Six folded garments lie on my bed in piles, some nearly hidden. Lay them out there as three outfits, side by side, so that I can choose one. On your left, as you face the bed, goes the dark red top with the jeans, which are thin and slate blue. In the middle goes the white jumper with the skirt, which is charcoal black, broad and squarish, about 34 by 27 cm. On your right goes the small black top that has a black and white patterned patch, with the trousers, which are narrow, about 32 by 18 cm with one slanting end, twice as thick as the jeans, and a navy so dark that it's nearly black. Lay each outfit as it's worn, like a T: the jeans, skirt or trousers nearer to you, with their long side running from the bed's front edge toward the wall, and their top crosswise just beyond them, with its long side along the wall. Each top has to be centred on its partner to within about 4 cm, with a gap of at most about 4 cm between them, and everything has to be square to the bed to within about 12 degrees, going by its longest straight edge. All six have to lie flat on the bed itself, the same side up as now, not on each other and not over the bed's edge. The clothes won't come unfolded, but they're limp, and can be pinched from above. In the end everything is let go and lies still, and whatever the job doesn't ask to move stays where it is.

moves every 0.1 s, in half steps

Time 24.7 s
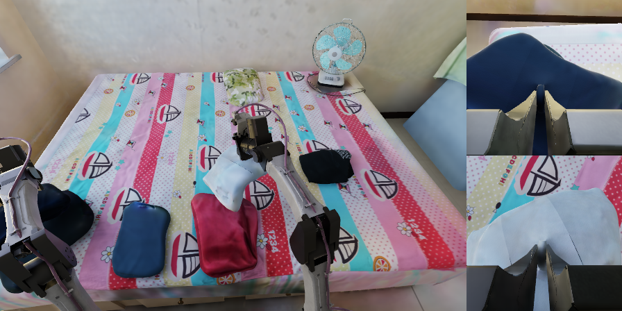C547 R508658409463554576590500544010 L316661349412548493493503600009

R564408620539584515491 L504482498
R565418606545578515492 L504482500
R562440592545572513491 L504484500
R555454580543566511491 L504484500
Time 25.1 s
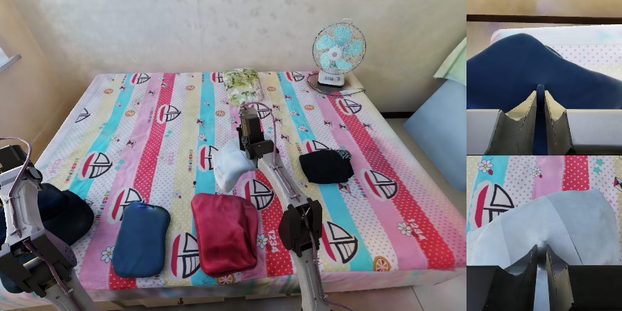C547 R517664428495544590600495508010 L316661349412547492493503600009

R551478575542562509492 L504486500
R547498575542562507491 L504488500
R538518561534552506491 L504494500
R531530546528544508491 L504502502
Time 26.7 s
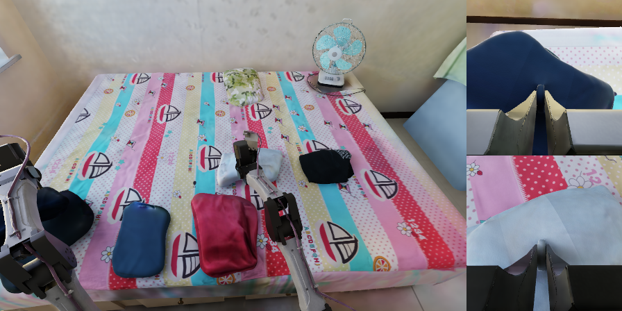C547 R526703442530537588595494470010 L317658349412547494494500600009

R492490505507502509491 L498506498
R492488505507502509491 L498506498
R492490503505502508491 L498504498
R492490503506500506491 L498504498
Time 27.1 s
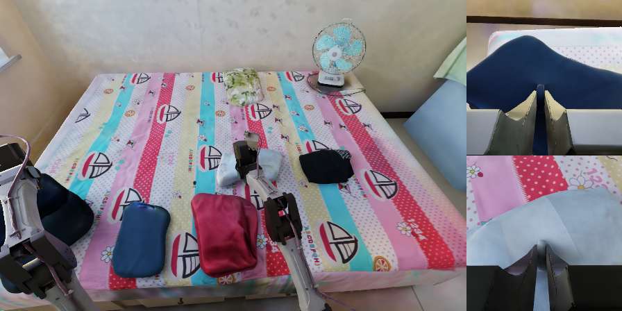C547 R526703442530536588595497469010 L317658349412547494494500600009

R494488504504500504491 L498504498
R494490502 L498504498
R494488502 L498504498
R494488502 L498504498
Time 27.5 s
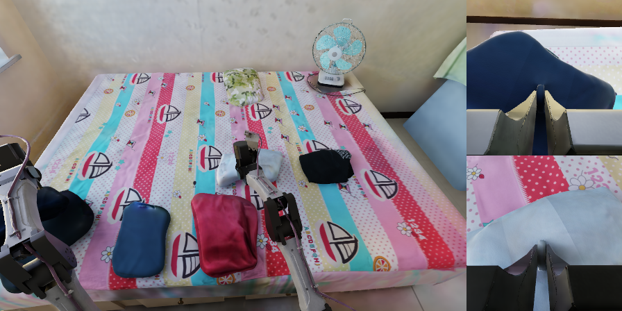C547 R526703442530536588595498469010 L317658349412547494494500600009

R494488502 L498504498
R496488502 L498504498
R496490502 L498504500
R496490502 L498504500
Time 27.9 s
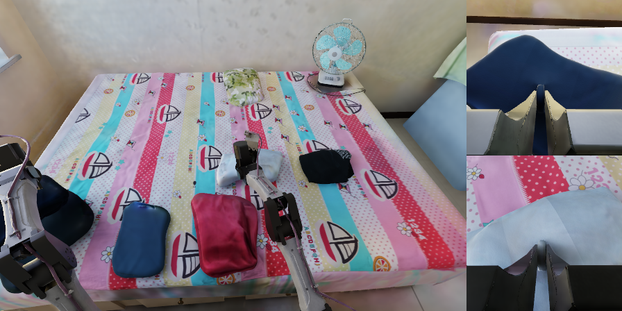C547 R526703442530536588595498469010 L317658349412547494494501600009

R496490502 L500504500
R496490502 L500504500
R496490502 L500504500
R496492502 L498504500
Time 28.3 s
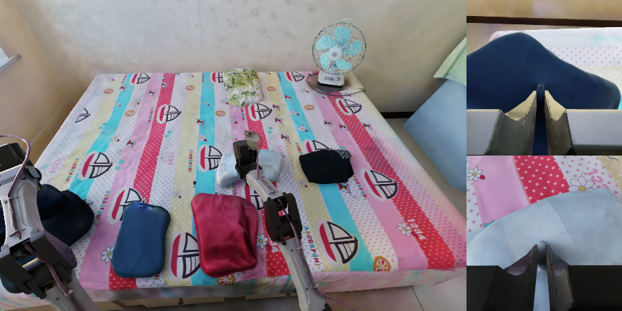C547 R525703442530536588595498469010 L317658349412547494494501600009

R498494502 L500504500
R498496502 L500504502
L500504502
L500504500
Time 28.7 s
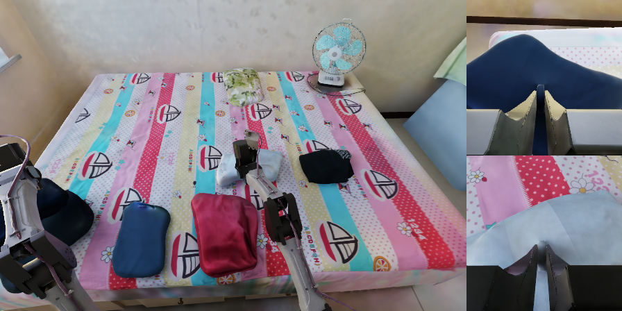C547 R525702443530536589595499469010 L317658349412546494493501600009

L500504500
L500504500
L500504500
hold
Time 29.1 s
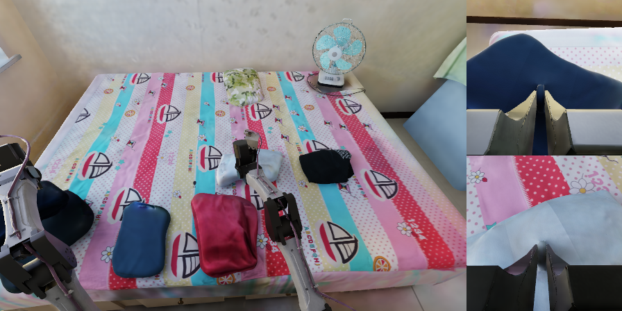C547 R525702443530535589595499469010 L317658349412546494493501600009

L500504502
hold
hold
hold
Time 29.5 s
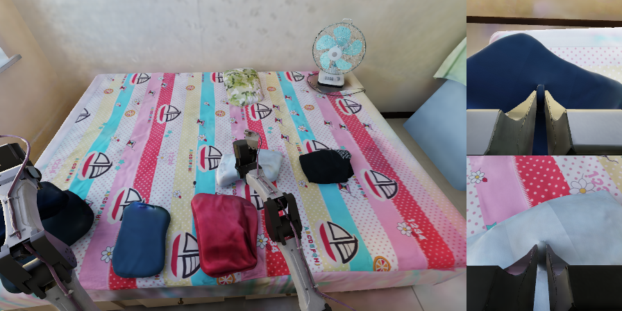C547 R525702443530535589595499469010 L317658349412546494493501600009

hold
hold
hold
hold
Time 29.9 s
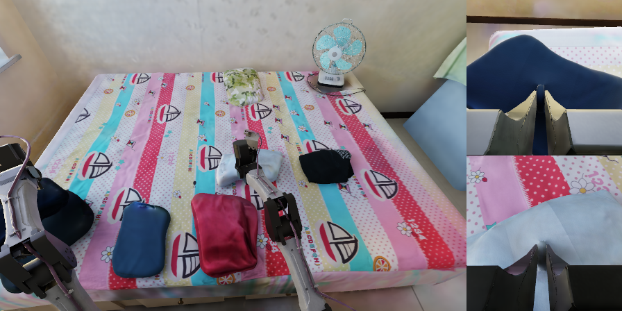C547 R525702443530535589595499469010 L317659349412547494493501600009

hold
hold
hold
hold
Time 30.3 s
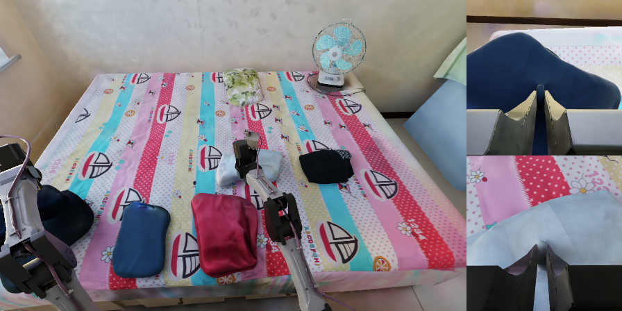C547 R525702443530536589595499469010 L317659349412547494493501600009

hold
hold
hold
hold
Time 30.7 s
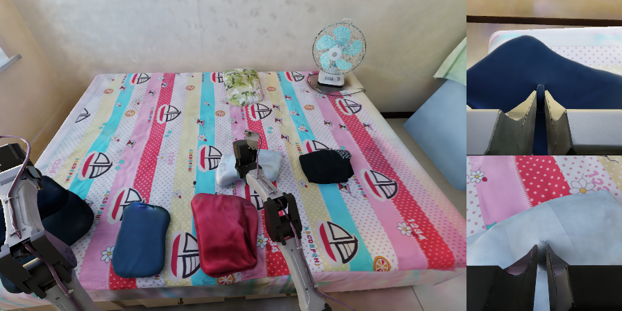C547 R525702443529536589595498469010 L317659349412547494493501600009

hold
hold
hold
hold
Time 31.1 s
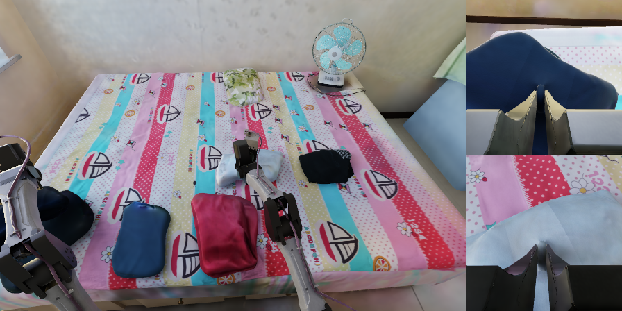C547 R525702443529536589595498469010 L317659349412547494493501600009

hold
hold
hold
hold
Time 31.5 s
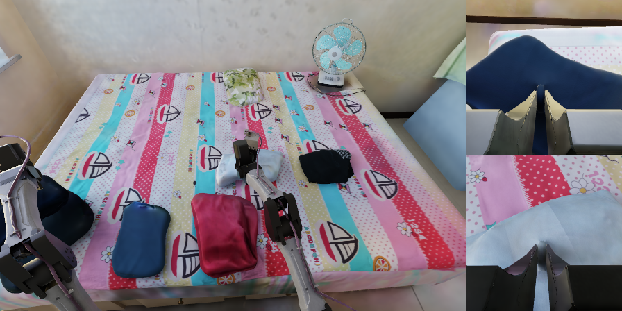C547 R525702443529536589595498469010 L317659349412547494493501600009

hold
hold
hold
hold
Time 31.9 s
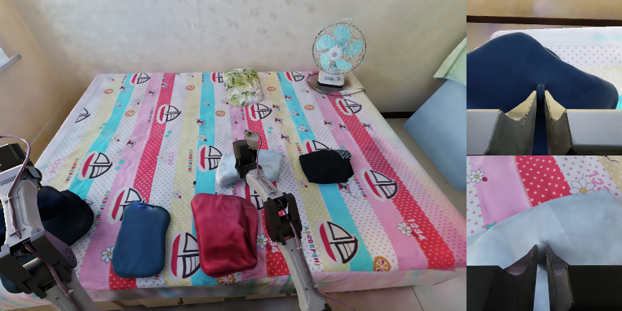C547 R525702443529536589595498469010 L317659349412547494493501600009

hold
hold
hold
hold
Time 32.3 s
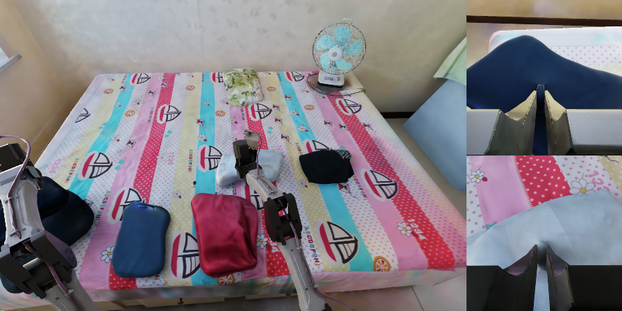C547 R525702443529536589595498469010 L317659349412547494493501600009

hold
hold
hold
hold
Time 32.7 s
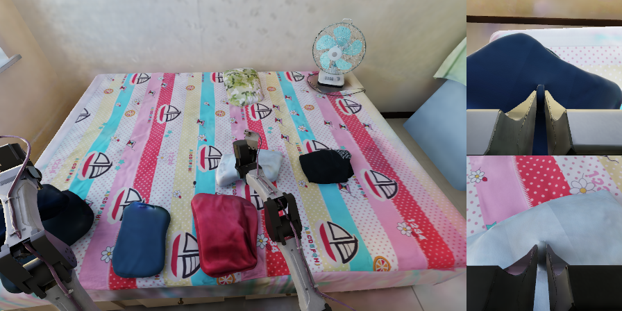C547 R525702443529536589595498469010 L317659349412547494493501600009

hold
hold
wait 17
R500500500500500500520 L510498501500502500492
R500500500500500500520 L522498501500506500492
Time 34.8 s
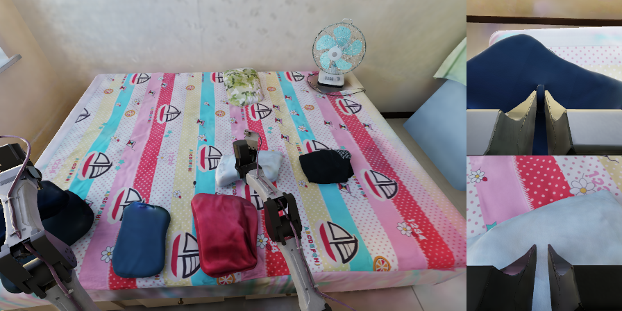C547 R524702443529536589595499470020 L317659349412547494493501600009

R498490496500500500518 L548498503500514500492
R506480496 L574498503498522500492
R513458491500502500508 L612480505500532500492
R513434487502504500507 L632464507502538502492
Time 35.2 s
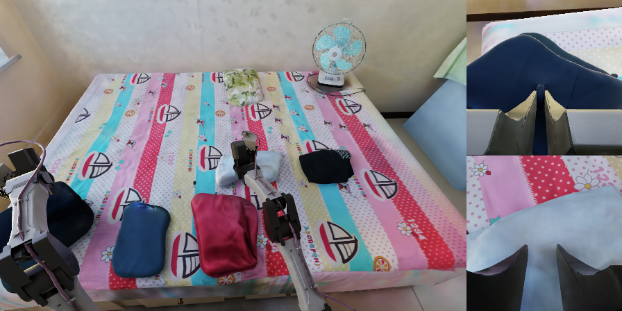C547 R523703442528537589596497471033 L324664351412548500501502600009

R516394477504502500513 L654460504504546502492
R516352469508502503510 L666470505502550502492
R535322454514502505513 L676482505500554500492
R554318441514502505508 L678494510498556500492
